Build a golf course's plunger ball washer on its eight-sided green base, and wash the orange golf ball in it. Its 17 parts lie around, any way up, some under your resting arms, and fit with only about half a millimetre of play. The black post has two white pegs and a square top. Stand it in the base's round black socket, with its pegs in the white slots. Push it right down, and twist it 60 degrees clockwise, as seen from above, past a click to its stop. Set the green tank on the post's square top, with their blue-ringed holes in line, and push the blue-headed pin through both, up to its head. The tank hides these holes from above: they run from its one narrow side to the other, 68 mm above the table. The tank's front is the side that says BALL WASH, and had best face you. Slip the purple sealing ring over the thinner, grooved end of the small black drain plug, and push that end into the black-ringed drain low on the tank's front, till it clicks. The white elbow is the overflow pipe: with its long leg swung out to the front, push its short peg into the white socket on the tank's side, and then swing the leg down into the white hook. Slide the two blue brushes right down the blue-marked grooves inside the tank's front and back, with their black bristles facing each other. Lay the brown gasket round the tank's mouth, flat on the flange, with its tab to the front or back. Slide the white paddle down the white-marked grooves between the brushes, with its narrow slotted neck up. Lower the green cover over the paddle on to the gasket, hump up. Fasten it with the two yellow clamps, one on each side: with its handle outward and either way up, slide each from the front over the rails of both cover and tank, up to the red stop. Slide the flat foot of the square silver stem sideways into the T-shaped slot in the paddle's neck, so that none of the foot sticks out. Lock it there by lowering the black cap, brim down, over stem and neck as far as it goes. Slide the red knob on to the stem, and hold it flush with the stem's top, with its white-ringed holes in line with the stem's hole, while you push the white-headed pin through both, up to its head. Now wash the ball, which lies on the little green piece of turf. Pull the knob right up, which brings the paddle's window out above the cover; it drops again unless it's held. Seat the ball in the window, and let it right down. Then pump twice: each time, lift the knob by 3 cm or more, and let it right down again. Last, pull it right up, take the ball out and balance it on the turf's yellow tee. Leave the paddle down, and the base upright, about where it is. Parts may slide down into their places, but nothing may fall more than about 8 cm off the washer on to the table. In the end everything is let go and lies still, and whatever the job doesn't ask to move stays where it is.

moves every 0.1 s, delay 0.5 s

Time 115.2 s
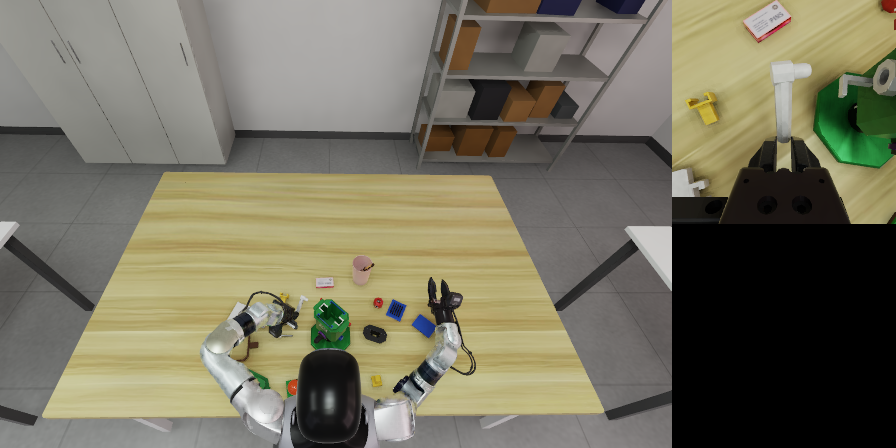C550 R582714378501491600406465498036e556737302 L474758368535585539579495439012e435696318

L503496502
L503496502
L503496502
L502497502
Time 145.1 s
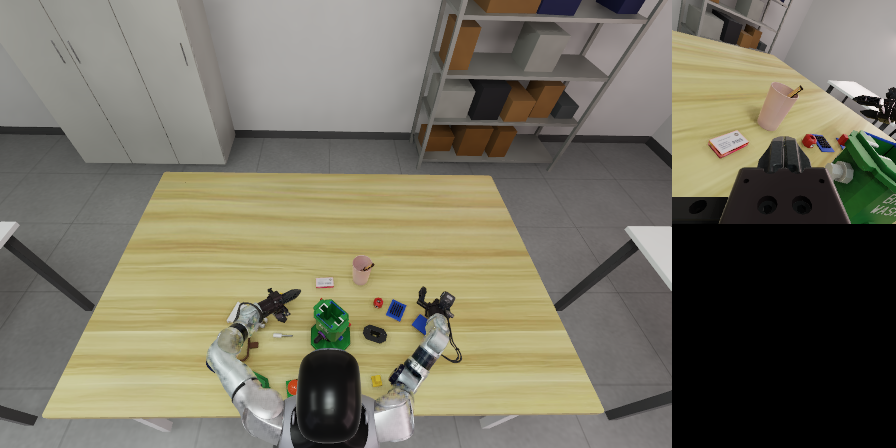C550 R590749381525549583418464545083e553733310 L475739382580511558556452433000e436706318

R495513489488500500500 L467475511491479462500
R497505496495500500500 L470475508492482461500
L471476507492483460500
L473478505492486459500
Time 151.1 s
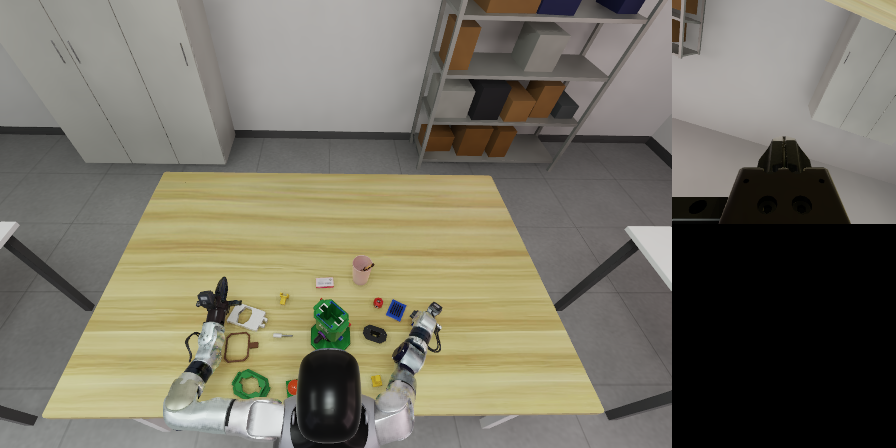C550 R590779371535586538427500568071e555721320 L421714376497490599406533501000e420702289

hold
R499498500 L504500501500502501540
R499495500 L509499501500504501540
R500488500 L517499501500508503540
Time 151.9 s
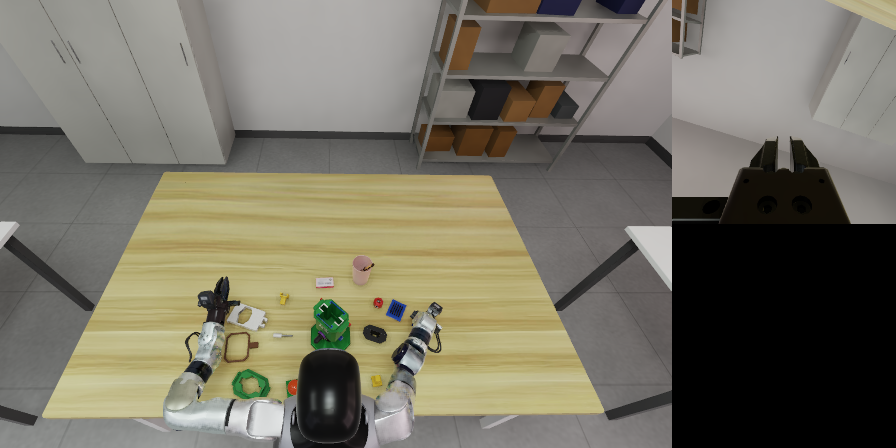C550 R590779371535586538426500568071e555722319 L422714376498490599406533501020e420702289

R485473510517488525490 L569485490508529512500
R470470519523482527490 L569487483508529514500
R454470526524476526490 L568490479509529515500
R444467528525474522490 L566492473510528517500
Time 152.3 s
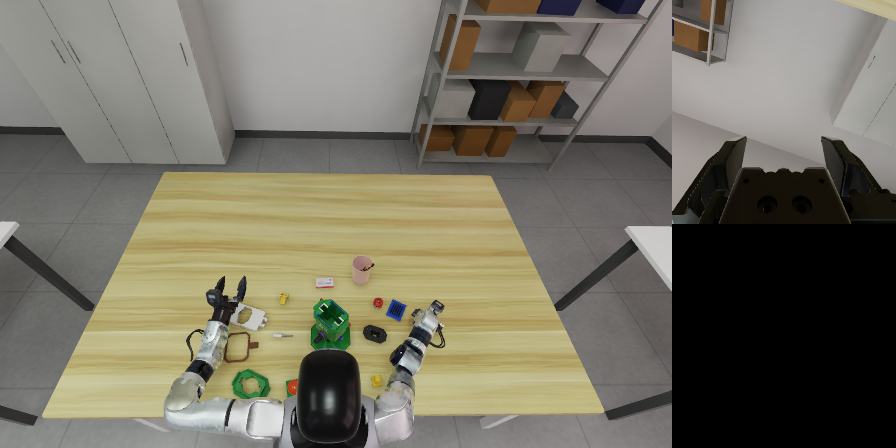C550 R590774370533587537426499568071e554723319 L432713377513489599405528516067e420703289

R442465526524474519490 L564492469512528518500
R436465522523474518490 L560493464515527522500
R436464518522474517490 L557494462518526524500
R435464512521475517490 L549498463521522527500
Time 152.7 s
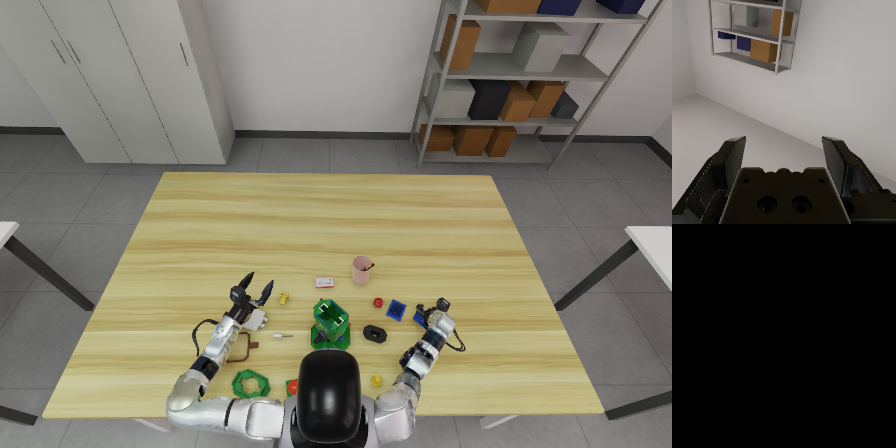C550 R584766374503583556422467553071e559722316 L455708373547484587413512549067e421704291

R435463508520475517490 L543499465523518528500
R436461503519476517490 L532500471525511528500
R438459499519476517490 L525499477527506527500
R440454494519476517490 L516496487526500521500
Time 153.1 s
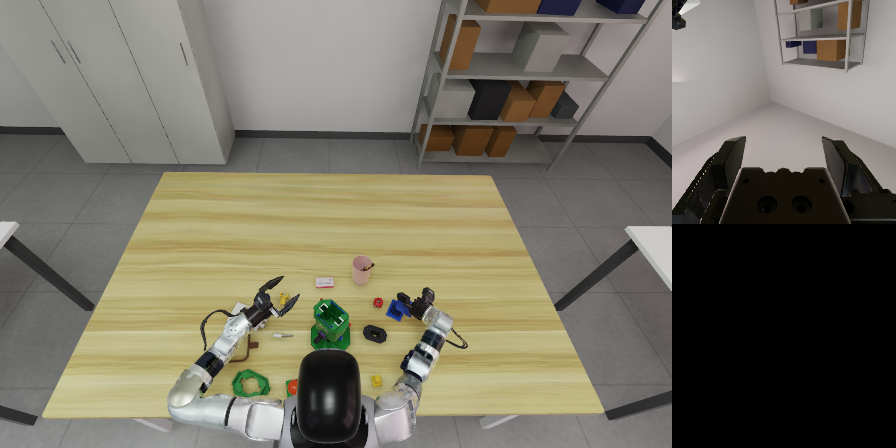C550 R564755382466562571422439516071e560723315 L476703363575486564434484574067e421703293

R442452490519476517490 L511493493524496516500
R445449485518477517490 L506494499517495508500
R447447482518477517490 L505495500511496503500
R451445476517476518490 L503497501505498500500
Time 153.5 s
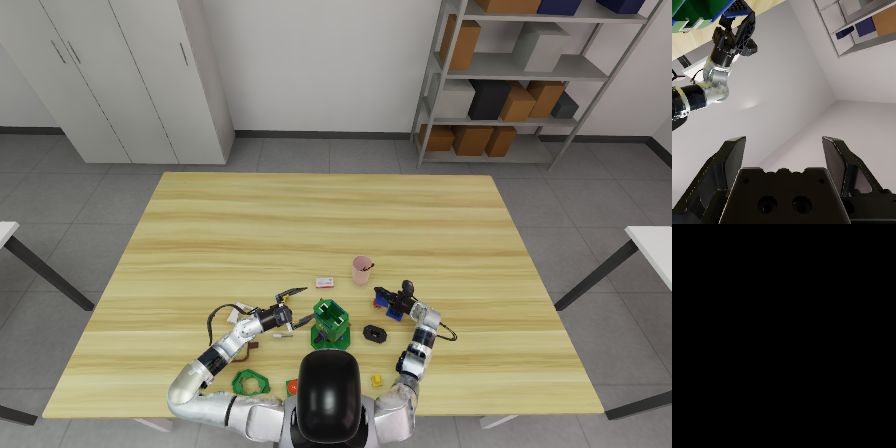C550 R541745384435538566436426480071e557724316 L489702351589499545462445574067e421700294

R454446473517476518490 L502498501
R460445469516476518490 L501498501
R463444467516477517490 L501498501
R474454471513481514490
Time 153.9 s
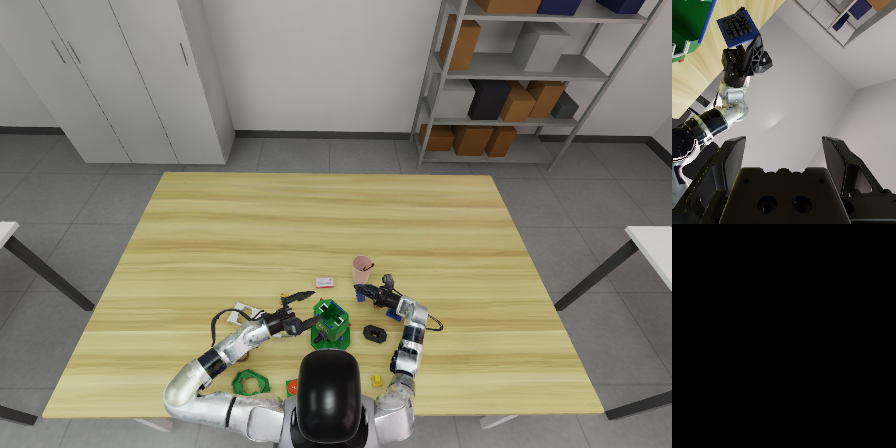C550 R521731381414512550461423450071e553725318 L493700349588504548472422556067e421696293

R482465477510486511490
R490475484507490508490
R492478486506492507490
R496484491504495505490
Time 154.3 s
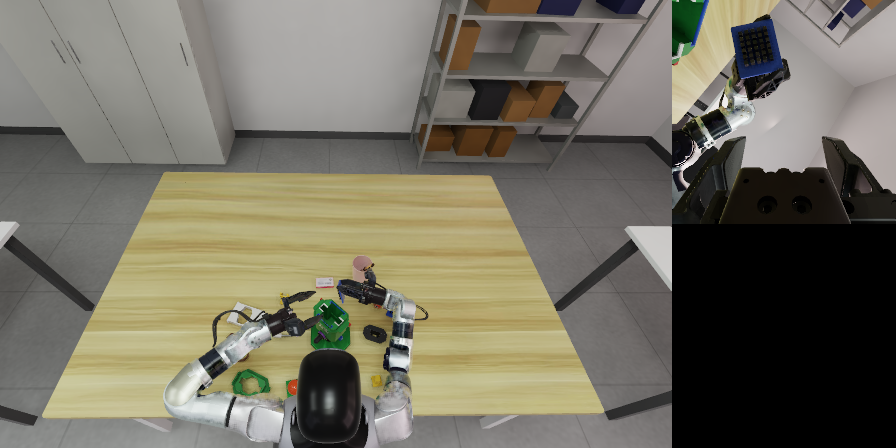C550 R505714372404487523493429430071e548725320 L493700349587503549472421554067e421697293

R499489495502497504490
R500492498501499503490
R501493499501499503490
R501493499
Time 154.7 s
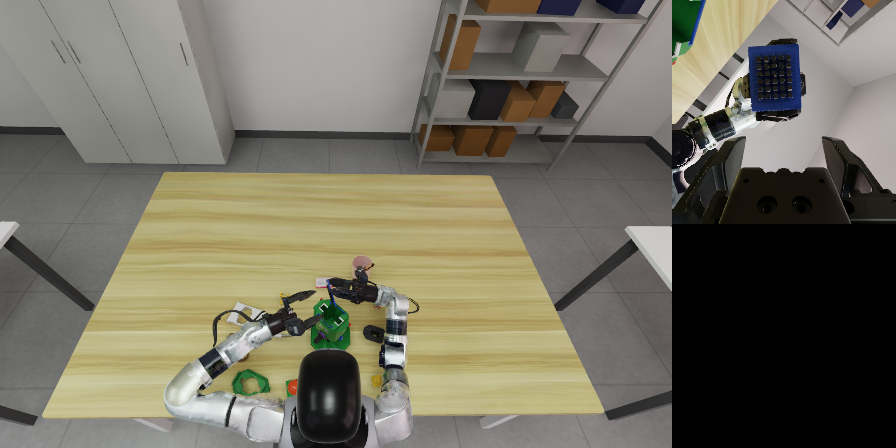C550 R498704365403476506511437423071e545723322 L493700349587502549471421554067e421697294

R501493499
R501494500
R501496500
R501498500
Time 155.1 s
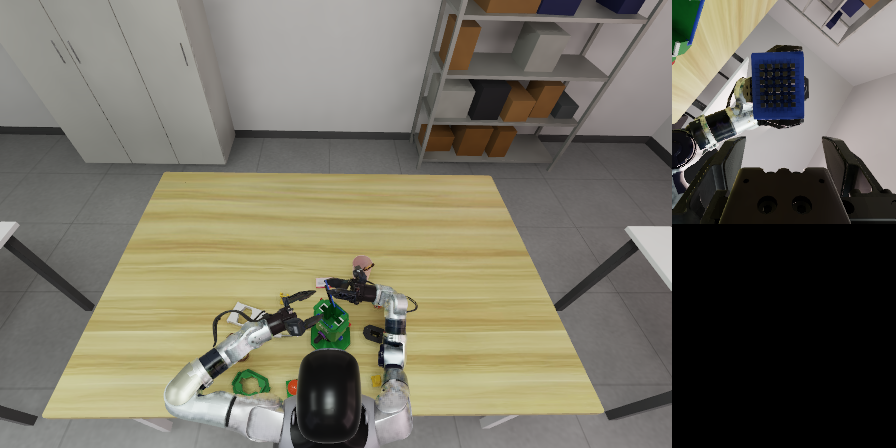C550 R497702363403474503515438423071e545723322 L493699349587502549471421554067e421697294

hold
hold
hold
hold
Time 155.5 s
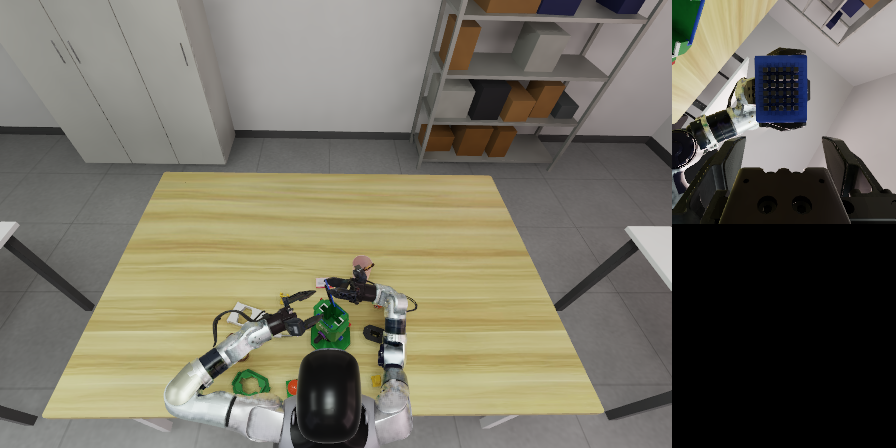C550 R497701363404472502516439423071e545723323 L493700349587502549471421554067e421697294

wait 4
L506500503
L512501507500501499500
L511502506
L508505506
L507504507499499501500
L509503506
L506503505
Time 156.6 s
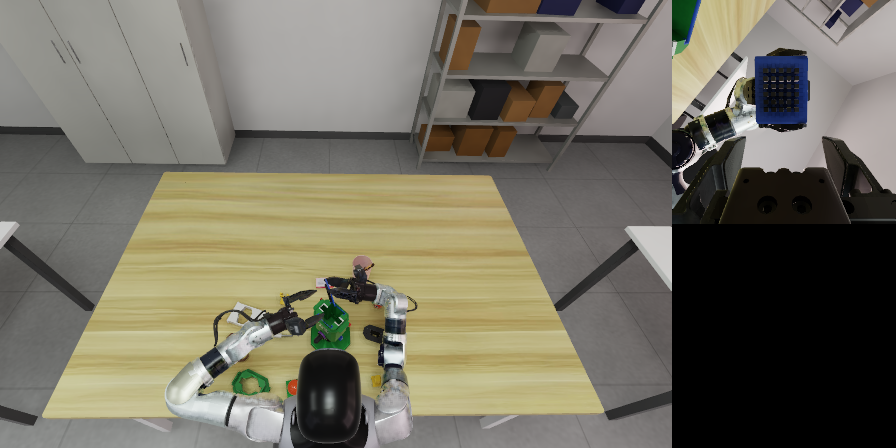C550 R497700363404472502517439422071e545723323 L495699350587501549471421553067e422698295

L505503504
L506502504
L507501504
L506502505
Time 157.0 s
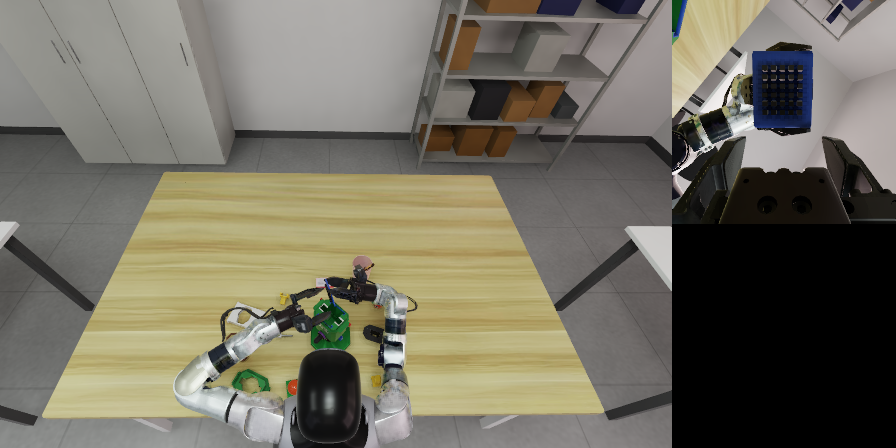C550 R497700363404472502517439422071e545723323 L499699351588500548471421554067e423702300

L504501504500500500460
L501501502500500500460
L500501501500500500460
L500500500501500500460
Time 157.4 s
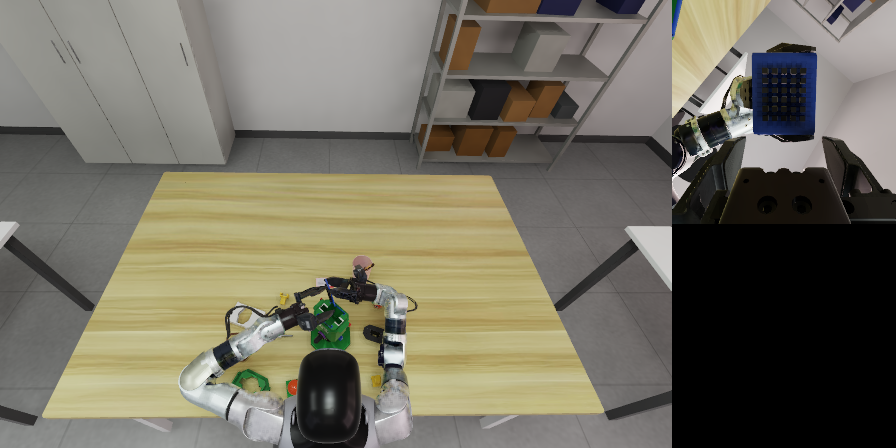C550 R497700363404472502517439422071e545723323 L501700353588500548471421554067e424704303

L500500500500500500460
hold
hold
hold
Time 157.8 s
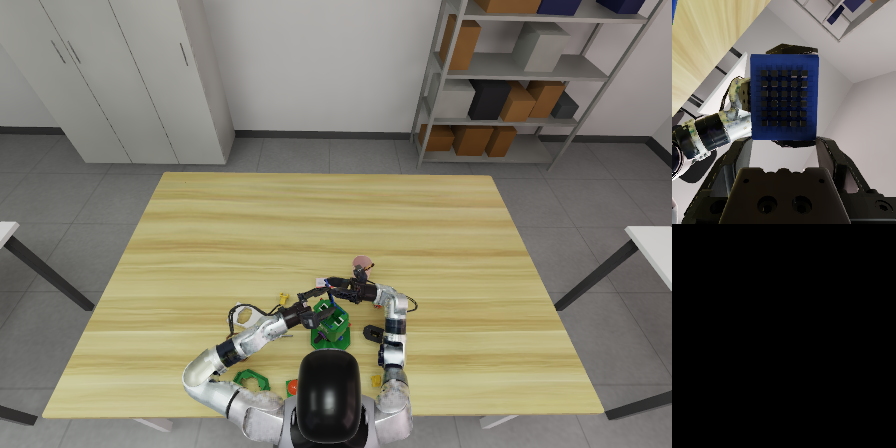C550 R497701363404472502516439422071e545723323 L503700354588500548470421554055e425705305

hold
R500499500500500500514
R499499500500500500512
R499500500500500500510
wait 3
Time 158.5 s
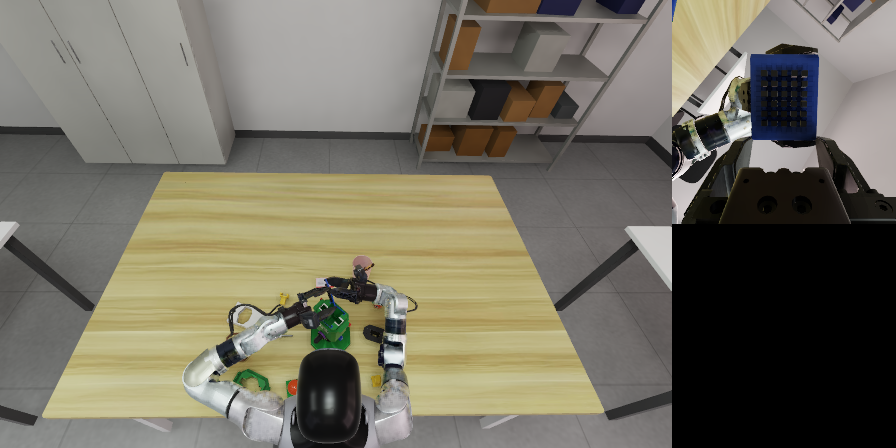C550 R497700363404472502516439422071e545723323 L503700354588500548470421554055e425705305

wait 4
R503500500
R506501500
R512503500
R516506500
R521509500
R524511500
R527517506499507496500
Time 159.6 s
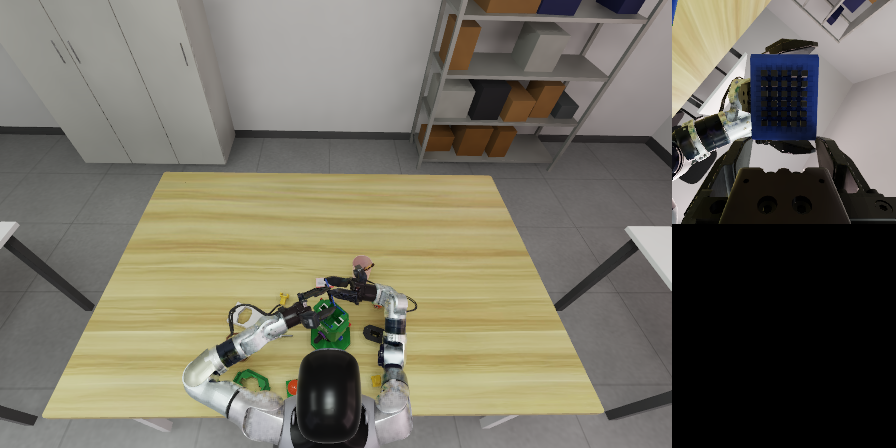C550 R498700363404471502517439422081e545723322 L503700354588500548470421554055e425705305

R528522512500515494500e521507485
R536525519502525491500e523513479 L501501502499499498490
R544521522505531490500 L502503504497497497490
R549514524506535490500 L504506509491494491490
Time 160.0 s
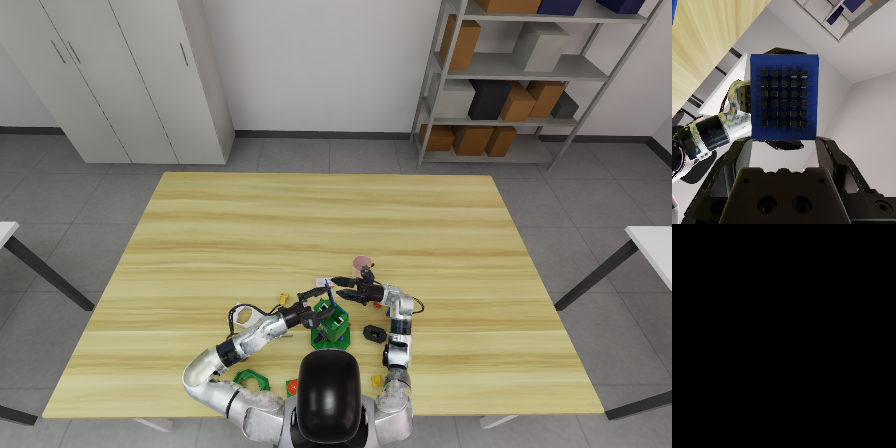C550 R504701363404471502517440422081e549723321 L503700354588500548470421554055e425705305

R554508526508537489500 L505510513485490488490
R557501524508538489500 L507511515480487483490
R561500523507539489500 L506513519477484481490
R565496519507539490500 L503511520477483481490
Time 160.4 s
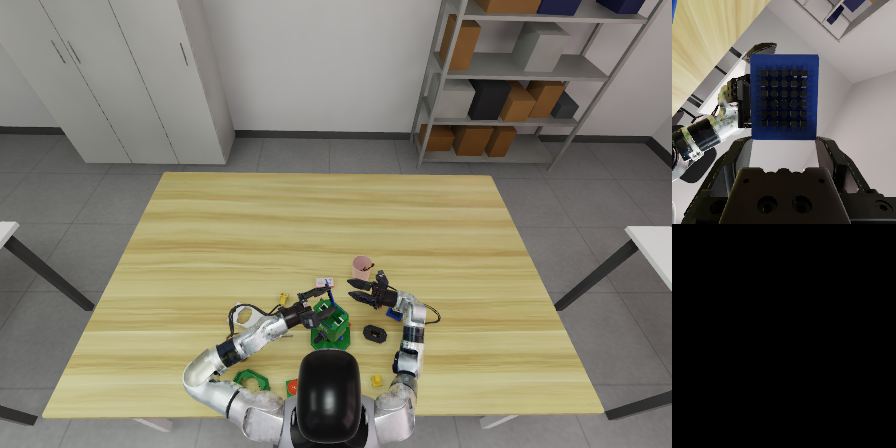C550 R515709368405479521496440420081e555725316 L503700354588499548469422554055e426706305

R568495516506539491500 L501509520477483482490
R570497510504540492500 L498509517477485486490
R571499506503540493500 L498508514476488487490
R571503499501539493500 L499516508474492492490
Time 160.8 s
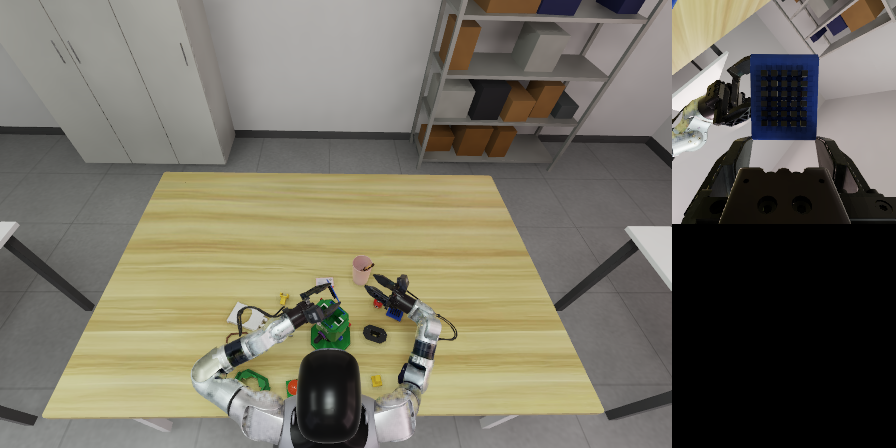C550 R532713376420487558455449427081e559730309 L505702359580494560450439561055e429710309

R570506494500537494500 L503523502473496495490
R556509491498529495500 L504525495476501498490
R542509492498522496500 L506524491479503500490
R527508493498514497500 L505516491487504501490
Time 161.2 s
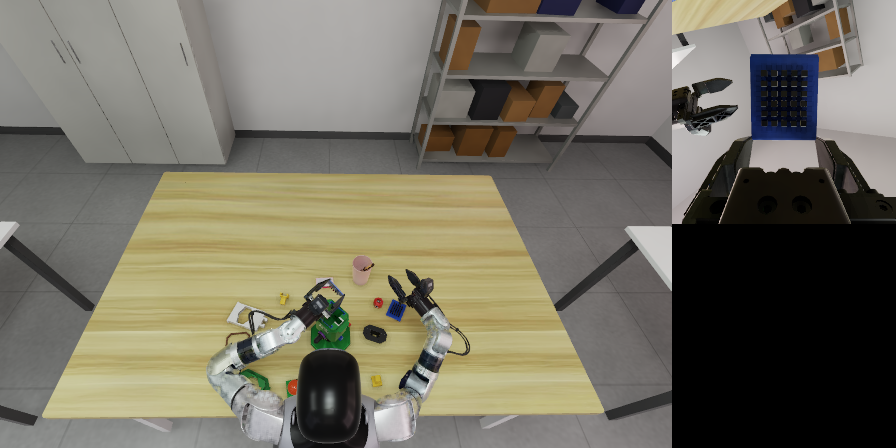C550 R555711381453489587422459453081e559733305 L505706365566497575428469562055e434716313

R518507495498509497500 L504511493492503501490
R511506496498505498500 L503504495497502500490
R506505498498503498500 L502502497
R504505498498502498500 L502501498
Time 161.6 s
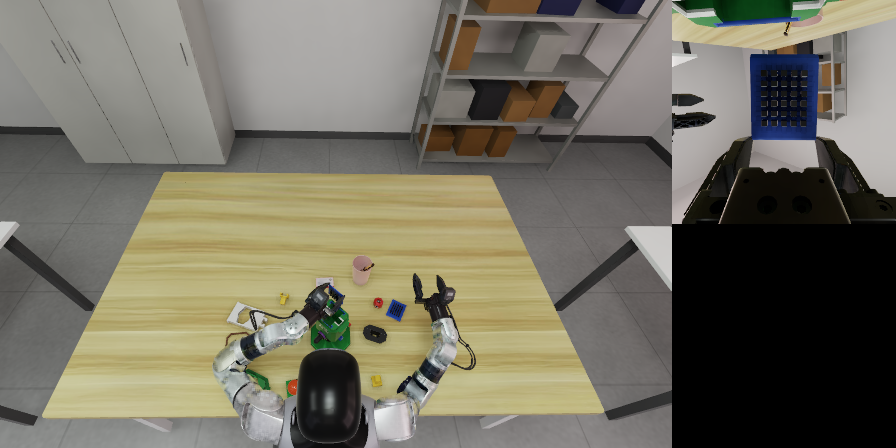C550 R576712380489490599408464486081e558736302 L506713366563516576424494564055e437716316

R503505499498501498500 L502501498
R502505499 L502501498
R502505499 L502501498
R501504499 L502501498
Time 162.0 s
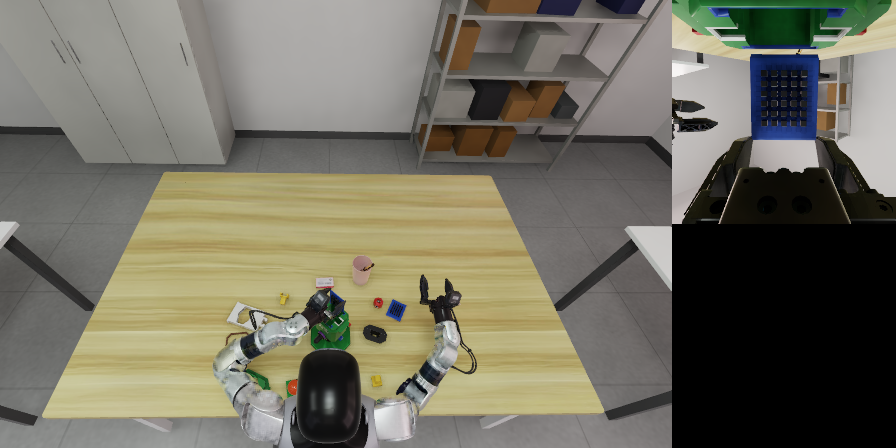C550 R581713379498490599407465495081e558736301 L506716364564523573425500566055e437716316

R500502500
hold
hold
hold
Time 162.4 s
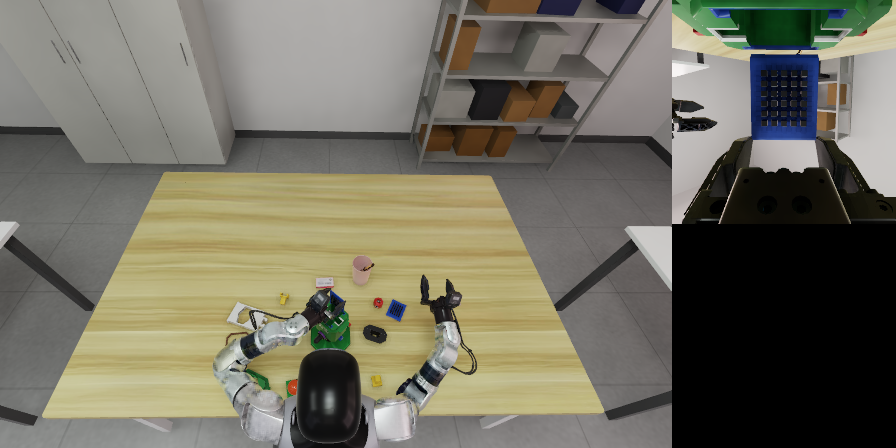C550 R582714379499490600406465496081e558736301 L506717364564524573425500566055e437716316

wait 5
L501501501
L501503501500501501490
L501503501
L499501502
L499502502
L499503502
L499505502
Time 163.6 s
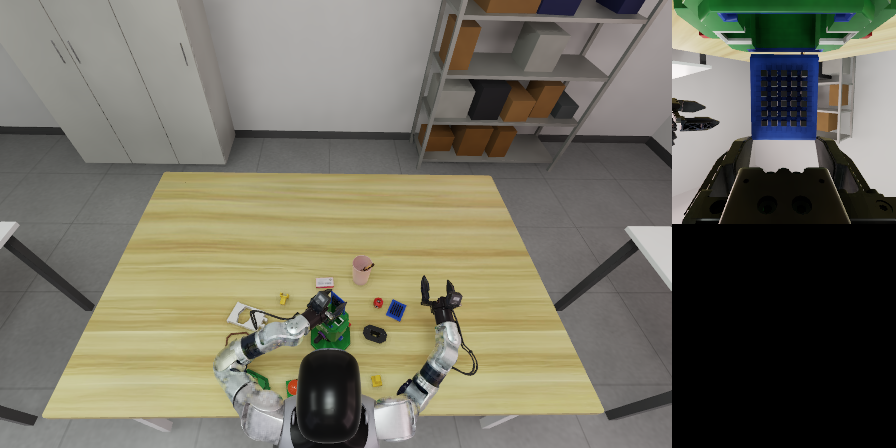C550 R582714378500491600406466497081e558736300 L507717363565524572426500567055e437716316

L499506501
L499506501
L500506501
L500506501
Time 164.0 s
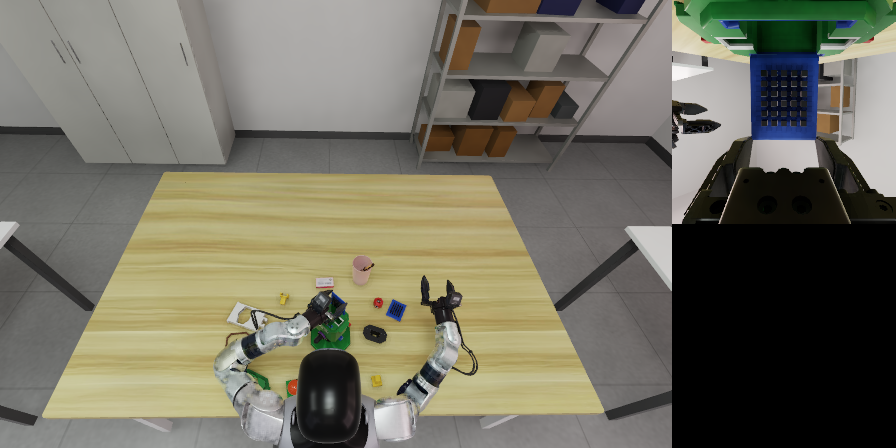C550 R582714378500491600406466497081e558736300 L507718363565525572426500568055e437717316

L500508501
L499508501
L500508501
L500508501
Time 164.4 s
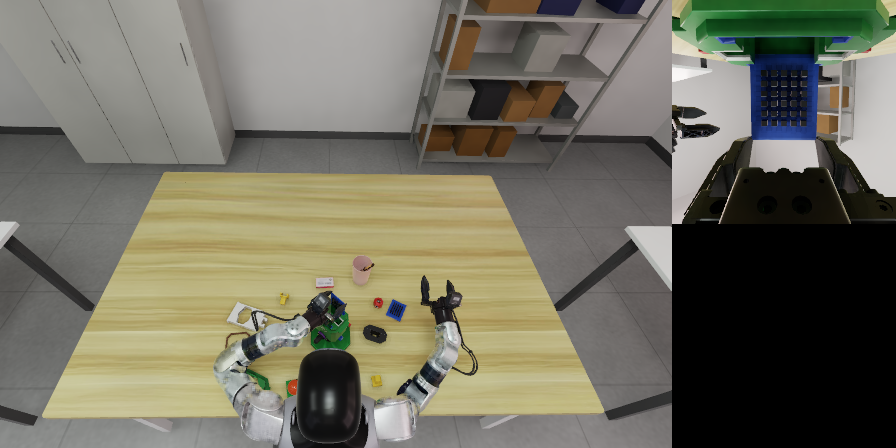C550 R582714378500491600406466497081e558736300 L507720363565525572426499567055e437718315

L500509501
L499507501
L500507500
L500507500
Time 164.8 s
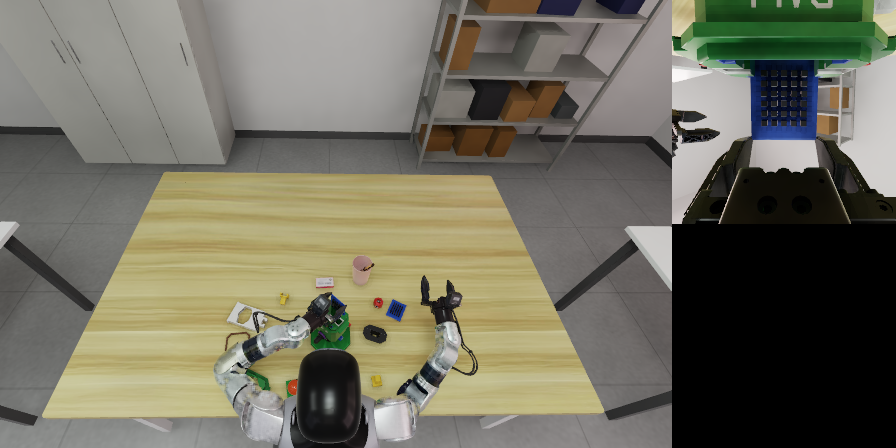C550 R582714378500491600406466497081e558736300 L507723363565525572426499567055e437719314

L500506500
L500507500
L500508500
L499507500
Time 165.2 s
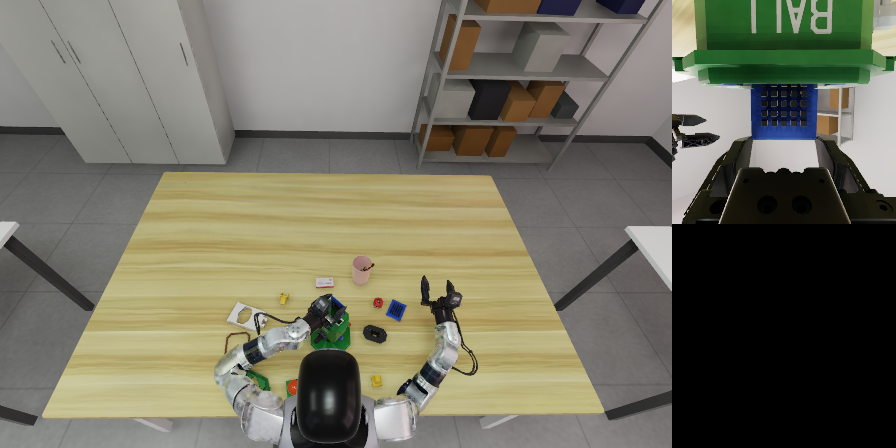C550 R582714378500491600406466497081e558736300 L507725364565525572426499567055e437720313

L500507500
L500508500
L500507500
L500507500
